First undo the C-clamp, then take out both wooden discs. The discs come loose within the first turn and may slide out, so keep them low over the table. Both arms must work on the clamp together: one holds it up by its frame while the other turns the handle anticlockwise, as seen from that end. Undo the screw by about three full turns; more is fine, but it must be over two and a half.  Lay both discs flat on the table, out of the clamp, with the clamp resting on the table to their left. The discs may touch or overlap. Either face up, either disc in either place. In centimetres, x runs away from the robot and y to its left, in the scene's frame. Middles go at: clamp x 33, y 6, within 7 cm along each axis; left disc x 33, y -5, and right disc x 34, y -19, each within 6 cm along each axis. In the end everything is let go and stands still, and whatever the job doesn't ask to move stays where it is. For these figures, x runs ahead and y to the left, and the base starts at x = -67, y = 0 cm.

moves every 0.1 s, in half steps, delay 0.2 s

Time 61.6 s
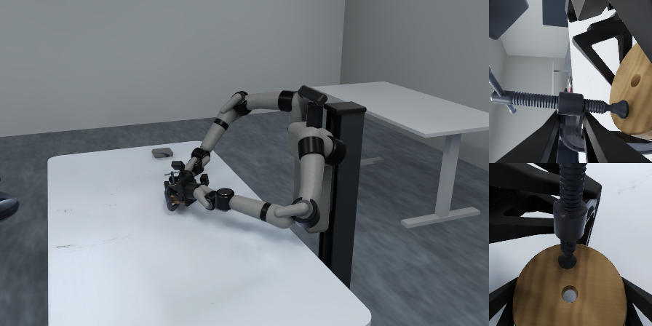C520 R442694680485536408402509520080e503621768 L436680677419514556517598500019e555674613

R502500501500502500485
hold
hold
hold
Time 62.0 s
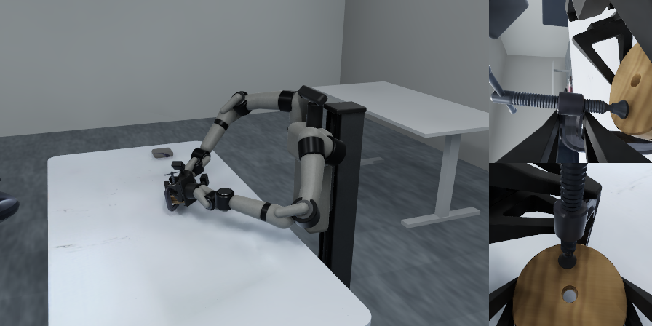C520 R442694680484536408402508520080e503621768 L436680677418514556517598500019e555674613

hold
L499496491
L495492484
L492488468
L486482453
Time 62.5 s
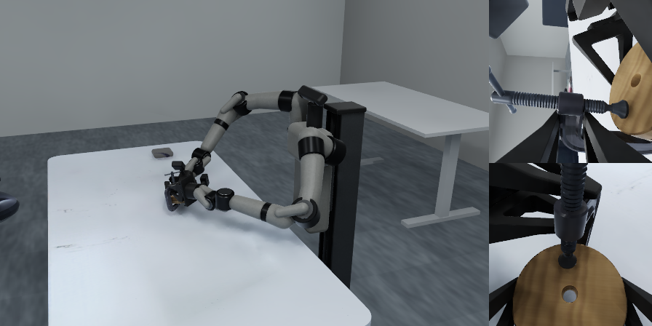C520 R442694680484535408402508520080e503621768 L436680677419514557518598500019e555673613

L481478437
R498504506 L477474425497494501490
R477518513518508498490 L474476426501480490490
R458530519535516497490 L472482425505468479490
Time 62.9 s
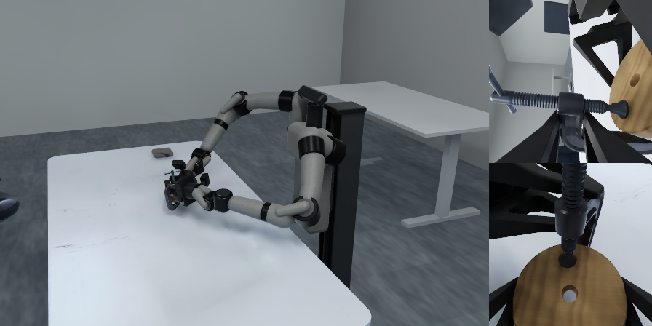C520 R443692678485533407402508519080e502620767 L437677675422514561518598501019e555671612

R445524513538520500490 L490484461508474475490
R445500494532518505490 L499496485510480472490
R453492490524514504490 L498506474510476470490
R465496492518510504490 L498506468510474470490
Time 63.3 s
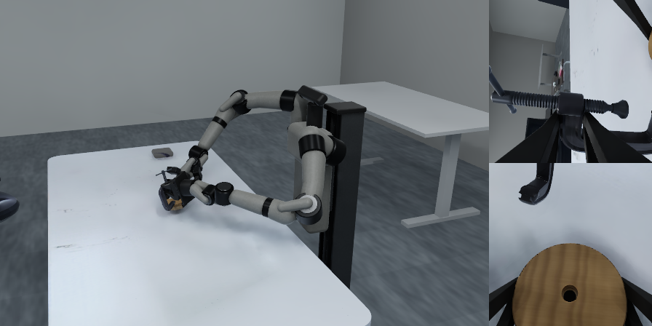C520 R436700682477554419405505530080e502618763 L432673663415522547530595511019e556668610

R479500495508506503490 L499504472510476472490
R487500496 L498504474510476472490
R490502499 L500510475511476472490
R490504499 L501512479511478472490
